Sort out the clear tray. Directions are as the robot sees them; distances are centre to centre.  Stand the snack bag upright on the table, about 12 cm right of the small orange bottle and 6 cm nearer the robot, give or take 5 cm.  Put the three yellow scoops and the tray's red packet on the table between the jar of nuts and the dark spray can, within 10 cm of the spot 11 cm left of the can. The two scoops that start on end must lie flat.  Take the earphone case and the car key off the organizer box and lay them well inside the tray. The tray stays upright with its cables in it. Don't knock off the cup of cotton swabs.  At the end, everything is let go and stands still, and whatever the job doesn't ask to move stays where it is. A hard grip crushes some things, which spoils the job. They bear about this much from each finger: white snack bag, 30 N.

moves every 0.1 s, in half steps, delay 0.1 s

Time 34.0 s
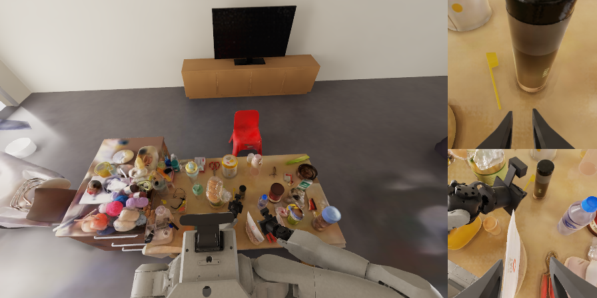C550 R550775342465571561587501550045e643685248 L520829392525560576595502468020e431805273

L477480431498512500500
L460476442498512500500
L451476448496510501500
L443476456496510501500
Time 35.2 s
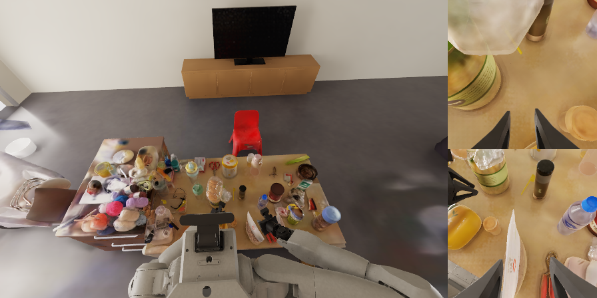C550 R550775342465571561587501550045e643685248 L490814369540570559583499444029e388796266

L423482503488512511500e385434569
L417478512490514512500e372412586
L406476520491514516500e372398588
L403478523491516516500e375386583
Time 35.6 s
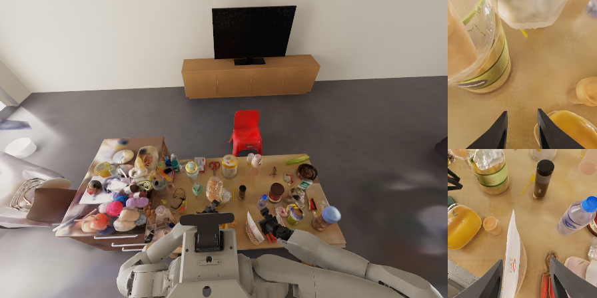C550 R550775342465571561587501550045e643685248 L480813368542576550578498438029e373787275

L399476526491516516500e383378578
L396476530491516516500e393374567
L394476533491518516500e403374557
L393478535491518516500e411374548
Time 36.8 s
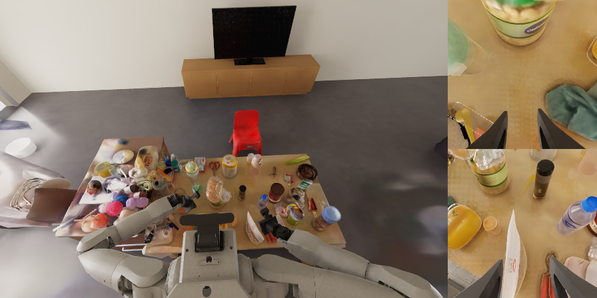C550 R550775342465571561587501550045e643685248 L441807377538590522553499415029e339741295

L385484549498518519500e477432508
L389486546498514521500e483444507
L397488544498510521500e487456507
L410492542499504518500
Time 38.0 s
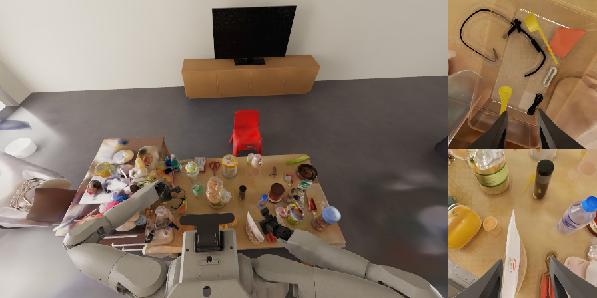C550 R550775342465571561587501550045e643685248 L390812391497599512535512407029e335724299

L469510510500500512500
L467512508501502514500
L465516509499502516500
L474514505498500513500e507518503
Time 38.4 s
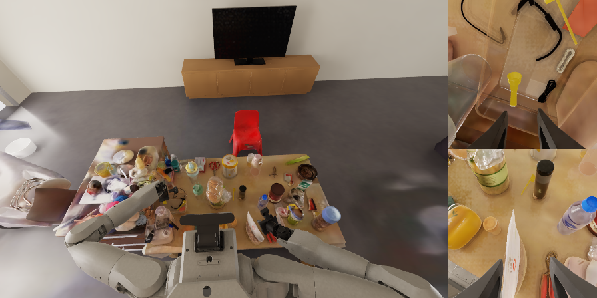C550 R550775342465571561587501550045e643685248 L384814392489599511533515407029e335724300

L483510507500500510500e506522501
L484514503500500508500
L488526490495498507500
L489520494497498507500
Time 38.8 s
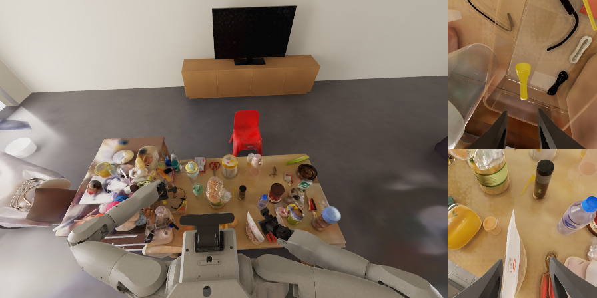C550 R550775342465571561587501550045e643685248 L380815394482598512532517407029e336726301

L490512502502500508500
L489510504502500508500
L490510502
L494506501e504512497
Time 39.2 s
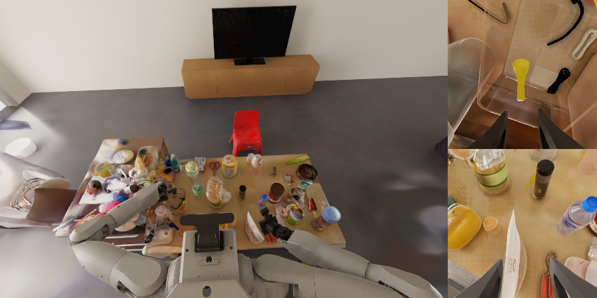C550 R550775342465571561587501550045e643685248 L378818394477597511531518407029e337727302

Le501512496
L499504496
L500510492
L499504496
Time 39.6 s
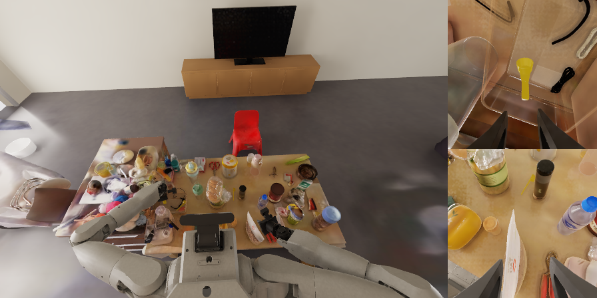C550 R550775342465571561587501550045e643685248 L378818394477596512531519407029e337728301

hold
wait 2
L492526502498502502500
L488552502496504503500
L488562502496504503500
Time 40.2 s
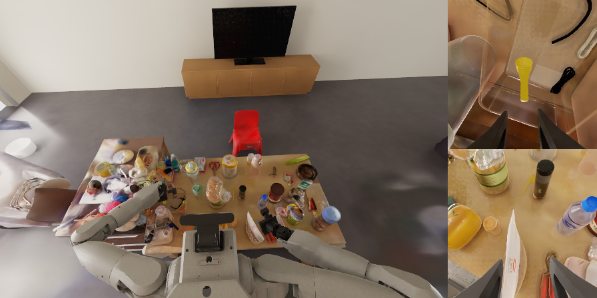C550 R550775342465571561587501550045e643685248 L377820395476596511531519407029e337729302

L492556500
L494546503
L493542503
L496524503498502500495e508522498
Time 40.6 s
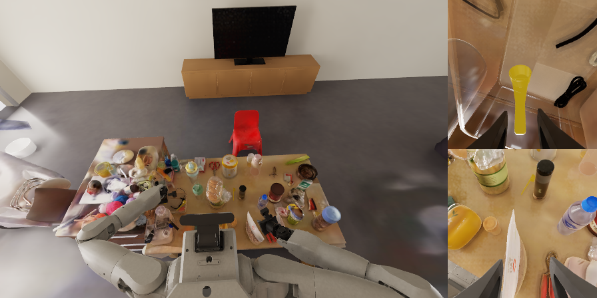C550 R550775342465571561587501550045e643685248 L374831395475596510529518406029e339733303

L500508502498502500495e506516497
L503502504502502500490
L502502500500500500490
L500500502500500500490
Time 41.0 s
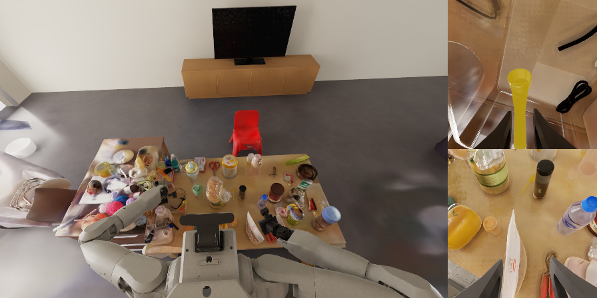C550 R550775342465571561587501550045e643685248 L374833395475596510529517406018e340736303

L500498502500500500492
L500500502502500500493
L500500502500500500495
L500498502500500500495
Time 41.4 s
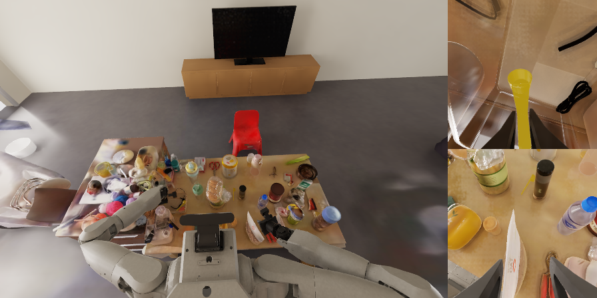C550 R550775342465571561587501550045e643685248 L374833395475596510529517406014e340736303

L508472498500500500505
L515446493
L526416495
L521400502
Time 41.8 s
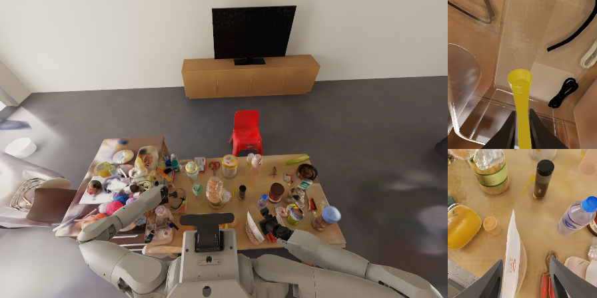C550 R550775342465571561587501550045e643685248 L378826393475597508529515405014e339733303

L517410503
L517426503
L508462498
L503494493
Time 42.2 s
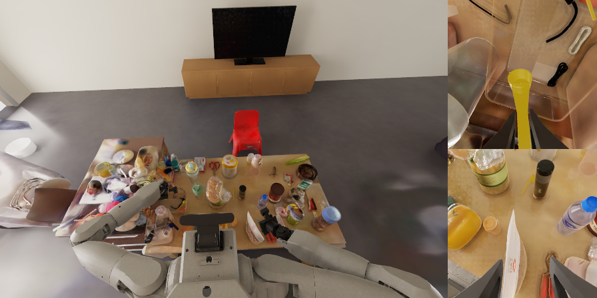C550 R550775342465571561587501550045e643685248 L381811395475596510529517406014e337728302

L500512488
L501516484e498496498
L501506494e498490502
L499494504
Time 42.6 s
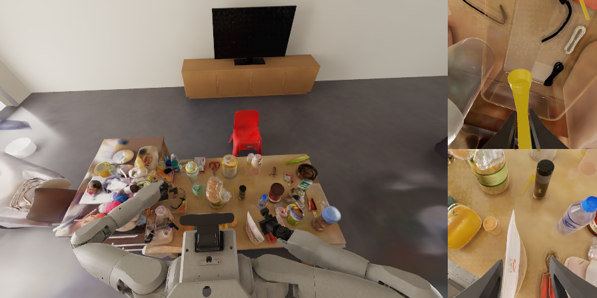C550 R550775342465571561587501550045e643685248 L382813392476597508528515405014e337730301

L496490511
L499504496e498492502
L502514487e498492502
L499502496
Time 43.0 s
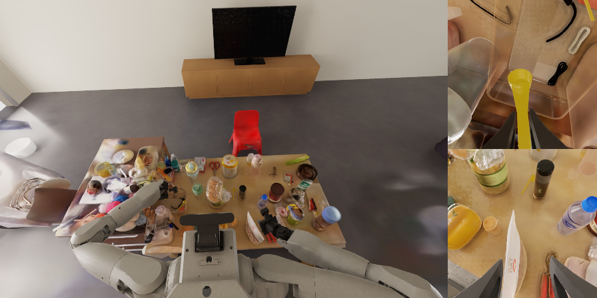C550 R550775342465571561587501550045e643685248 L381812393475596509528517406014e337730301

L497492507
L501496504
L501506494e498490502
L501508494e498490502
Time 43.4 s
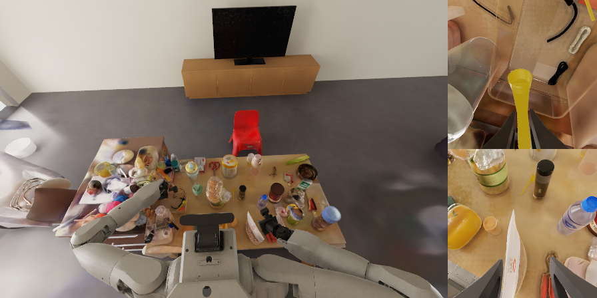C550 R550775342465571561587501550045e643685248 L381811394475596510529518406014e337730301

hold
L498488513
Le498492502
L502510489e498490502
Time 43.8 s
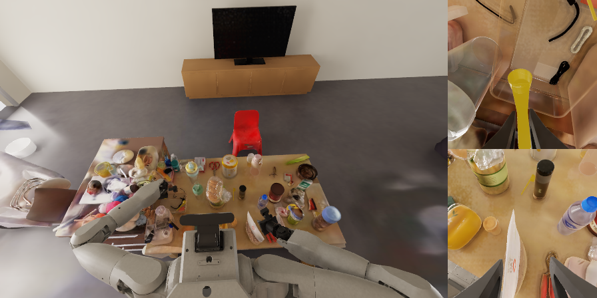C550 R550775342465571561587501550045e643685248 L381810395475596511529519406014e337730301

L502508491e498490502
L499496504
L497486515
Le498492502
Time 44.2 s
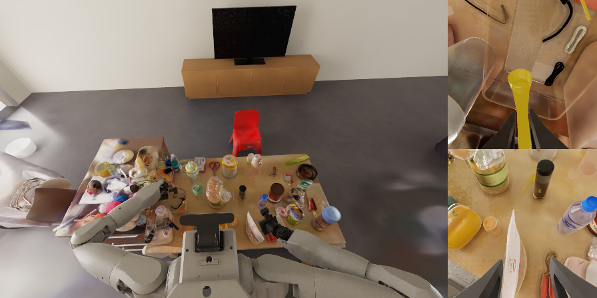C550 R550775342465571561587501550045e643685248 L381811394475596510529518406014e337730301

L502510489e498490502
L503506493e498490502
L499496504
L498488513
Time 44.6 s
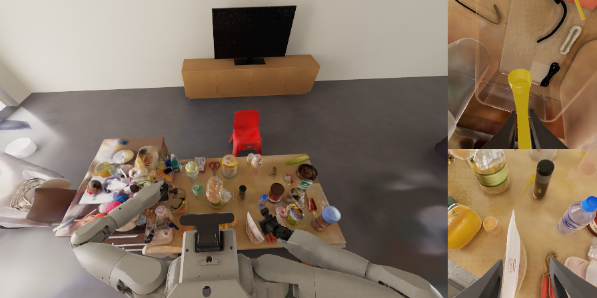C550 R550775342465571561587501550045e643685248 L381813392475597508529516405014e337730301

hold
L502512489e498490502
L500510490e496488503
L499492506
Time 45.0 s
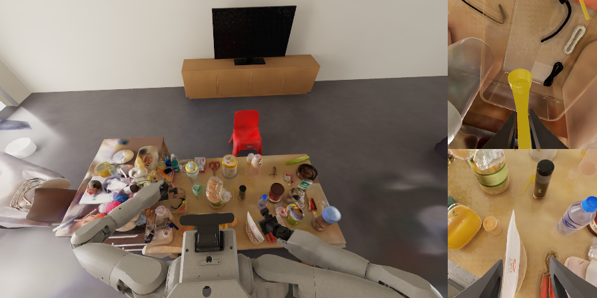C550 R550775342465571561587501550045e643685248 L381814391475597507528515405014e337730301

L498480521506500501500
Le498492502
L501516485
L501506494
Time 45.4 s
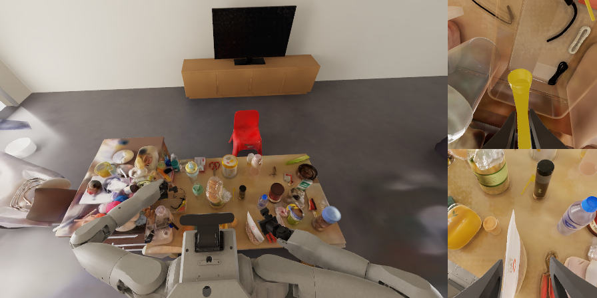C550 R550775342465571561587501550045e643685248 L381813392475596508528516405014e337730301

L501492506
L500492508
hold
L499504496
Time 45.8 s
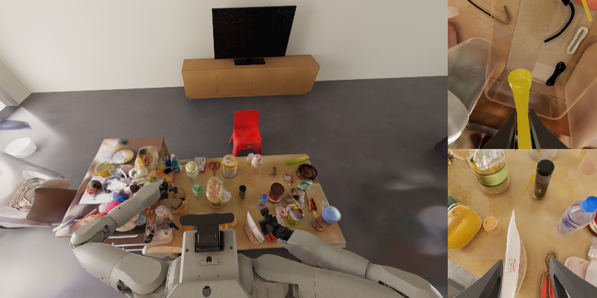C550 R550775342465571561587501550045e643685248 L381811394475596510529517406014e337730301

L499502496
hold
hold
L519498494502498489500
L540494488504498479500
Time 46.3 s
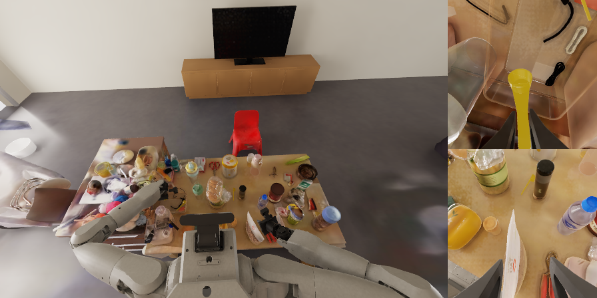C550 R550775342465571561587501550045e643685248 L382811393476597510529517406014e337730300

L557494481505496471500
L564500471504496467500
L569504466504496467500
L567504465502496469500
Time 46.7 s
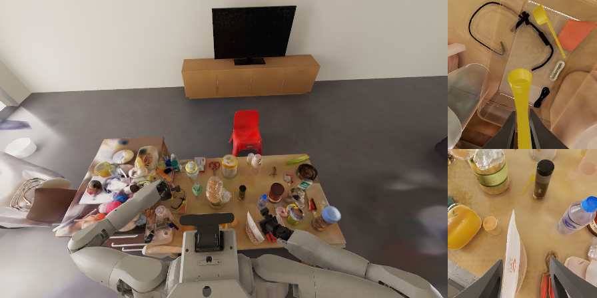C550 R550775342465571561587501550045e643685248 L393808392497599514536515408014e336732296

L569504464503496471500
L569502468505496473500
L571504466505496475500
L569506464504494477500
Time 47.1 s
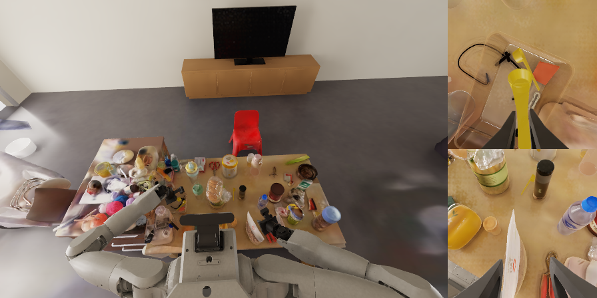C550 R550775342465571561587501550045e643685248 L407807387517597519542511410014e335735290

L569506464502494481500
L570504464503494485500
L571504466506492487500
L577504465504490487500
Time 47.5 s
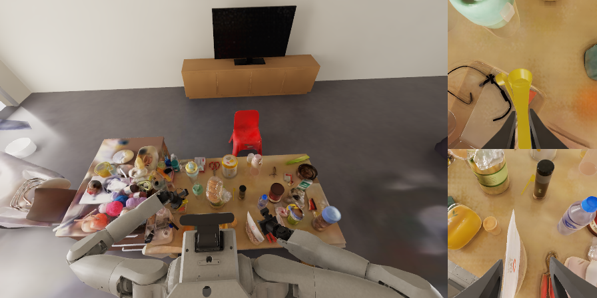C550 R550775342465571561587501550045e643685248 L420807382527593525548509413014e336739287

L574508463502490489500
L576510463502490489500
L575506465502488491500
L572498474505486493500e510508522
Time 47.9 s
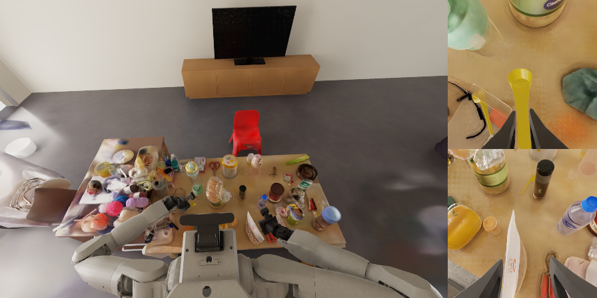C550 R550775342465571561587501550045e643685248 L434809375531590530557507418014e338745286

L572490482507486493500
L575490486507486493500
L579500477504488491500e531546514
L583510464500490490500
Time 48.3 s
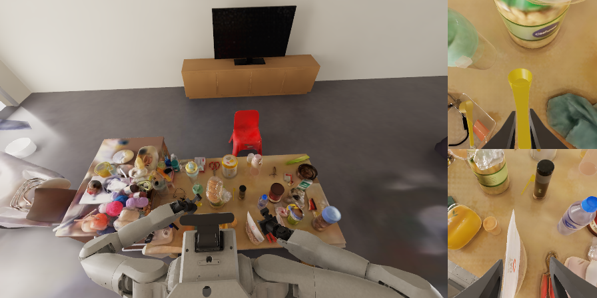C550 R550775342465571561587501550045e643685248 L447808373530587538566509426014e342750289

L581506474504488491500
L579504479506486489500
L583506478508488486500e539540521
L583506478508488486500e536532526
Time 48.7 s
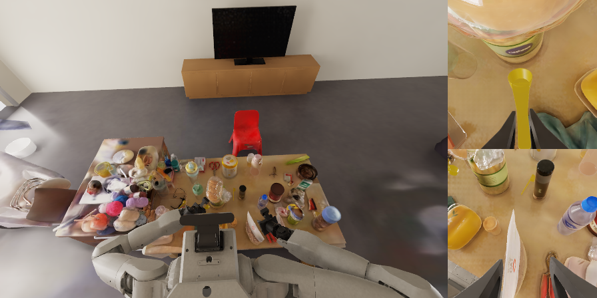C550 R550775342465571561587501550045e643685248 L463811367532583545575507434014e351762291

L580498491510490486500
L575488510518488486500
L581504499513490485500
L581516488511492484500
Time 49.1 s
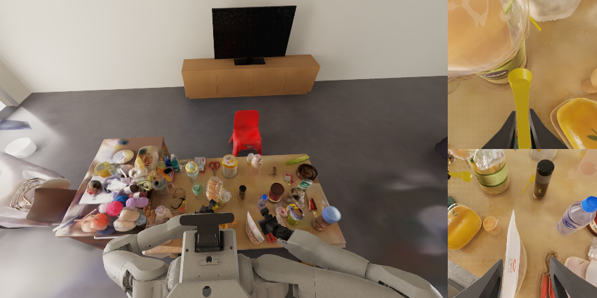C550 R550775342465571561587501550045e643685248 L478809367535575555580506441014e359770293

L577520497513490483500
L573516508513488485500
L572520515512490488500
L574520514512490488500
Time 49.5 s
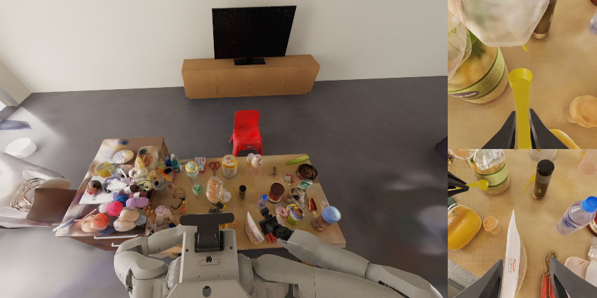C550 R550775342465571561587501550045e643685248 L490813368538567564584504446014e369779293

L567524522510488490500e585564474
L566530524507488493500e591566464
L564538524501486496500e601564466
L565544522498484498500
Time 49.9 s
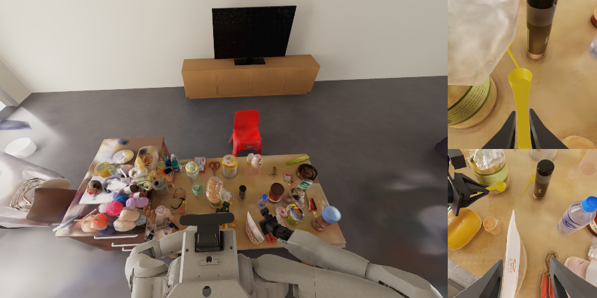C550 R550775342465571561587501550045e643685248 L504818374535560572589503455014e386791290

L555536532501476504500
L547532544502470510500e631550471
L541528553502468512500e647548459
L536538552501462514500e669544445
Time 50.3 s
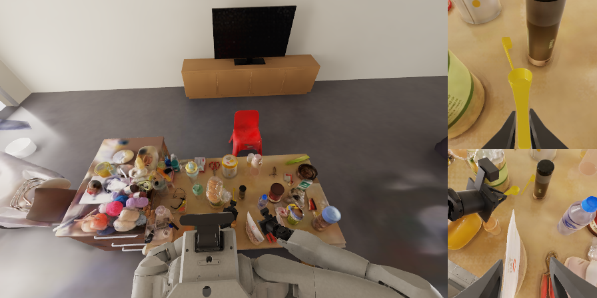C550 R550775342465571561587501550045e643685248 L510824382521559578595508469013e404798287

L531548553496466513500e664532454
L521548565494466513500e658520465
L501538579494472509500e633508484
L493534581493478505500e610500499
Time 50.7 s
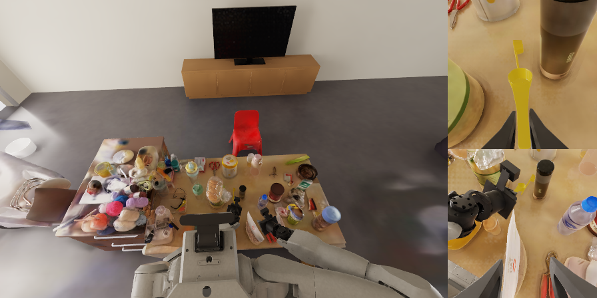C550 R550775342465571561587501550045e643685248 L513830391503561579598514486013e426803281

L496520552494488503500e577498495
L500516531494494501500
L494520523494496501500
L487524529494496501500e535496499
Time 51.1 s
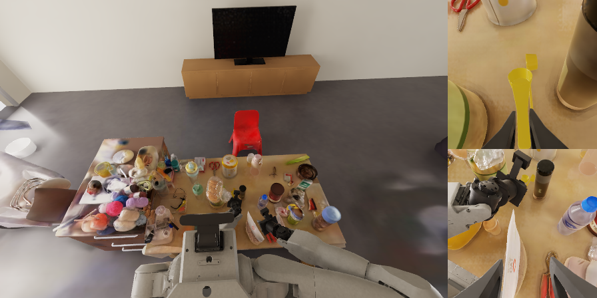C550 R550775342465571561587501550045e643685248 L512833402494563578598516494013e440803282

L485510527e535498493
L492508520498496500500
L511518504
L503518507496500499500
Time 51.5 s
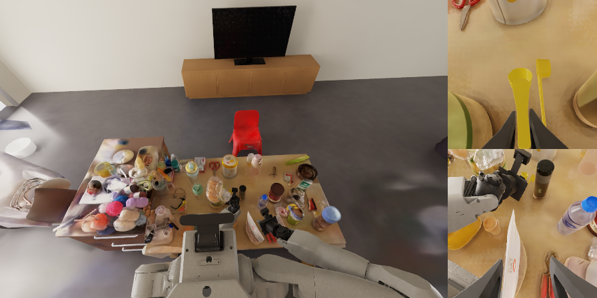C550 R550775342465571561587501550045e643685248 L509837407493565576598517495013e445802282

L496512509496498501500e522498496
L494508513e526496497
L498508511
L507512505498500498500
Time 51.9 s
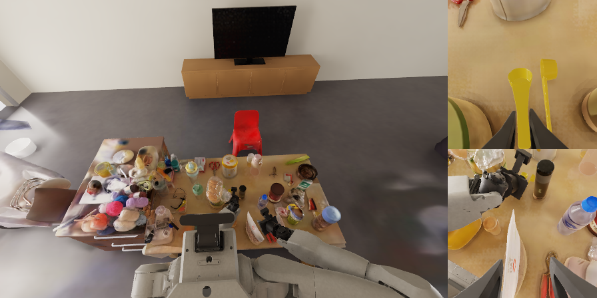C550 R550775342465571561587501550045e643685248 L508839410491566575598517496013e447802282

L501510504
L499504504
hold
hold
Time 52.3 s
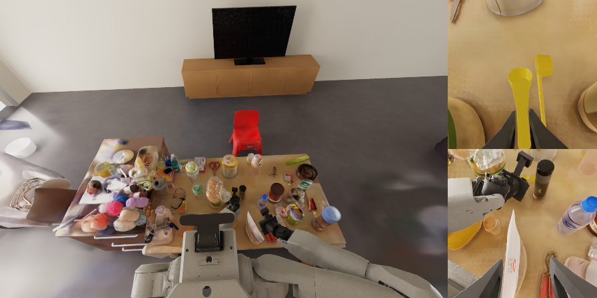C550 R550775342465571561587501550045e643685248 L508840410491566574598518496013e448802282

hold
hold
L498500500500498500514
L500500500500500500507
hold
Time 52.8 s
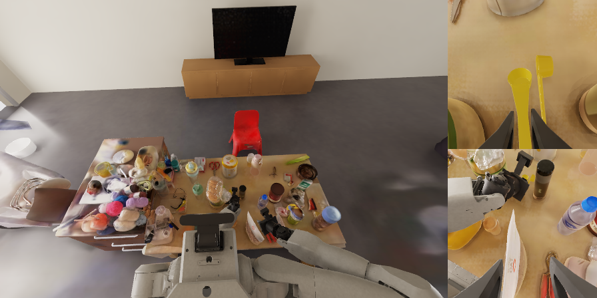C550 R550775342465571561587501550045e643685248 L508840410491566574598518496020e448802283

hold
hold
hold
hold
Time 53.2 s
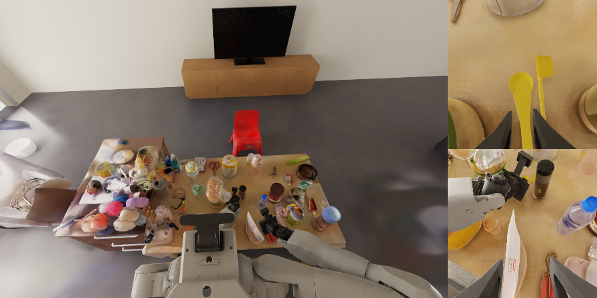C550 R550775342465571561587501550045e643685248 L508840410491566574598518496020e447802282

L508488486500510500500
L515476473502520498500
L524472455503528495500
L524480444501530496500
L526490434497528496500
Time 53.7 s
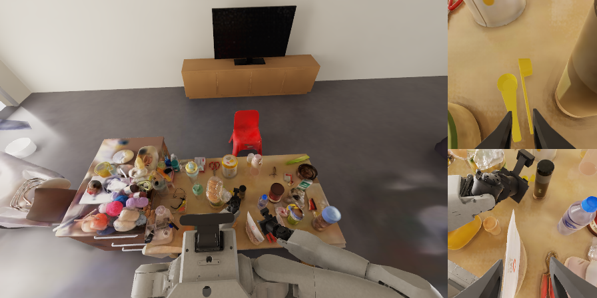C550 R550775342465571561587501550045e643685248 L513835405504565576597515482020e441803281

L526490434497524496500
L522486437497518496500
L522484433497516494500
L509478431495516493500
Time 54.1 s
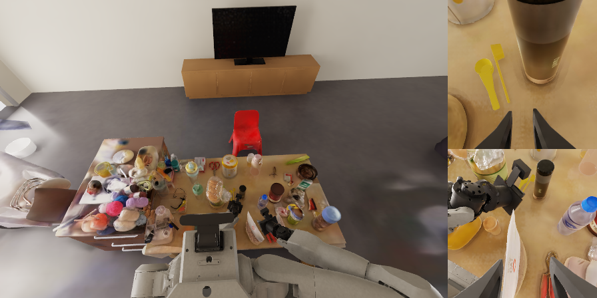C550 R550775342465571561587501550045e643685248 L518832393518566573593512466020e432804276

L501474429492516491500
L476474437493512493500
L465470444493510495500
L454468452494510499500e426494488
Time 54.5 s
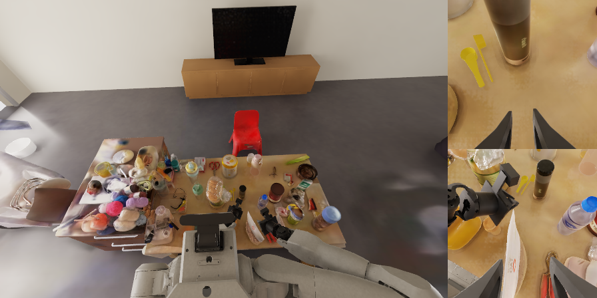C550 R550775342465571561587501550045e643685248 L518825378530568566589503455020e423805269

L451468456496510501500e420492497
L441468467496512503500
L434466476496512503500
L435470478493514503500
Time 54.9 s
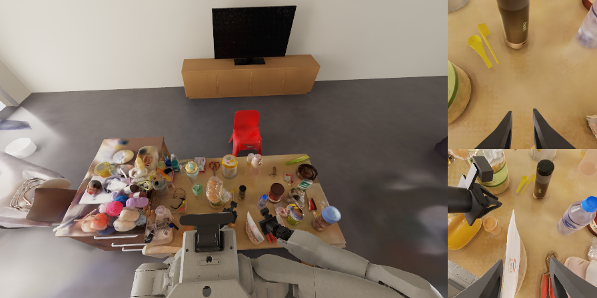C550 R550775342465571561587501550045e643685248 L510819371535571561586501449020e410803268

L433474478493514505500e367452570
L424472488493518507500e354436587
L405466504496516511500e352422588
L400468507494516511500e353410583
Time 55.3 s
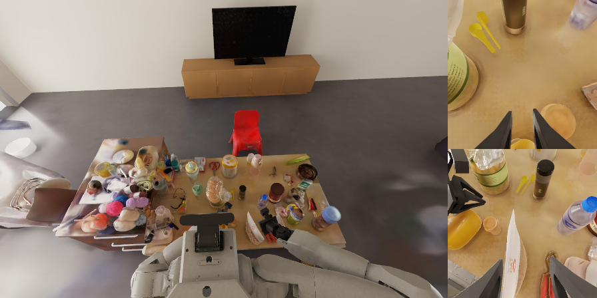C550 R550775342465571561587501550045e643685248 L500816366540575553581498441020e392796276

L399472505492518512500e358402576
L396476508490518512500e368396566
L393476515492516512500e376392556
L394478520494514511500e388392544
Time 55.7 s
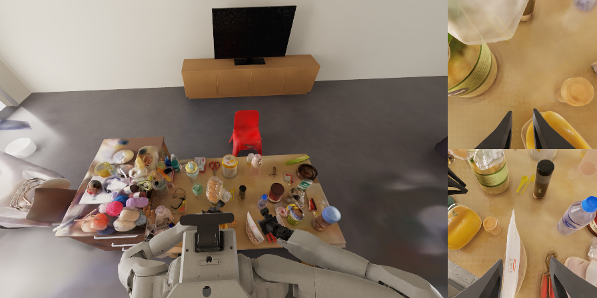C550 R550775342465571561587501550045e643685248 L486812366541580544575498433020e371783287

L396482522494512511500e401396533
L401486525496510511500e415402524
L408488528498508511500
L416490528498506511500
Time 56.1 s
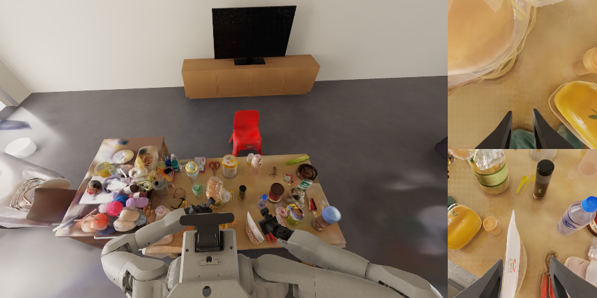C550 R550775342465571561587501550045e643685248 L469809368540584536568499427020e354766293

L422494527498506511500e450422514
L425502525496508511500e454420517
L420500530496508511500e456420515
L410494550500504512500e461426510
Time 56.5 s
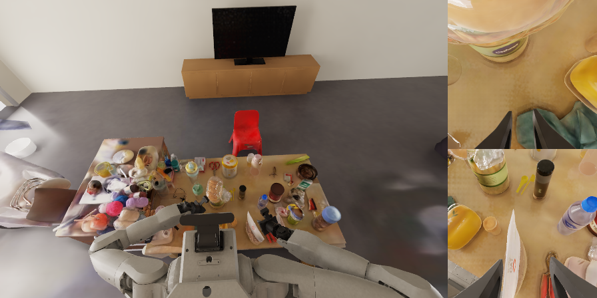C550 R550775342465571561587501550045e643685248 L458810370539588529563498422020e346753295

L409496554502502512500
L423504543500502510500
L429512534496502511500
L434522529492500512500e488462512
